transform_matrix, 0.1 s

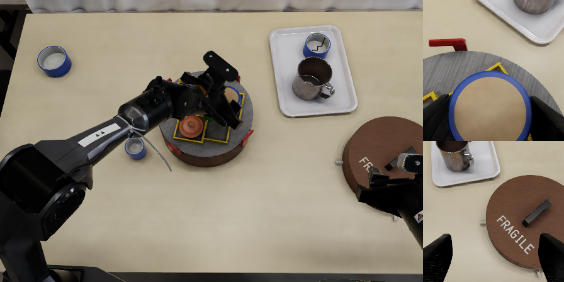R 198 -315 240, 70 -8 -71, -9 -100 2, 75. L 405 -24 114, 44 -43 -79, -70 -71 0, 65. Camera 8 -16 849, 37 3 -93, 3 -100 -1
right matrix: 0.706 -0.089 0.702 0.198 -0.051 -0.996 -0.075 -0.315 0.706 0.017 -0.708 0.240; gripper: 0.075
left matrix: 0.563 -0.702 0.436 0.405 -0.551 -0.712 -0.435 -0.024 0.616 0.004 -0.788 0.114; gripper: 0.065

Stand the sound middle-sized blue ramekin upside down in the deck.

right matrix: 0.706 -0.090 0.702 0.198 -0.052 -0.996 -0.075 -0.316 0.706 0.017 -0.708 0.240; gripper: 0.074
left matrix: 0.562 -0.701 0.439 0.404 -0.551 -0.713 -0.433 -0.025 0.617 0.001 -0.787 0.108; gripper: 0.054
